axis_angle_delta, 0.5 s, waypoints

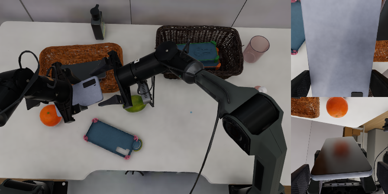R 283 129 215, -23 86 -46, -94 -31 -12, 85. L 269 189 196, 24 -37 -90, 94 30 12, 75. Camera 3 1 907, 35 0 -94, 2 -100 1

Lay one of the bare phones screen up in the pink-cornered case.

right position: 0.1 0.4 -0.1; rotation: 0.88 -0.02 -0.47 0.2; gripper: 3.4
left position: 0.1 0.1 0.0; rotation: 0.01 -0.30 -0.95 0.8; gripper: 3.4
